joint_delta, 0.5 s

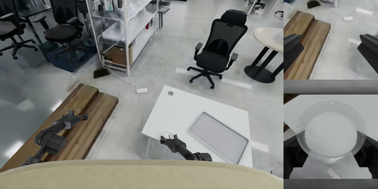R joints -84 85 67 -45 25 4 -17, 552 -201 53, 68 21 -70, 31 -95 1, 53. L joints -81 -91 106 -100 18 44 -22, 610 391 251, 76 -3 -65, -1 -100 3, 78. Torso joints 433. Base. Camera 116 0 1014, 66 -2 -75, 0 -100 2

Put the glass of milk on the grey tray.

R442507567380466578477458 B500500500
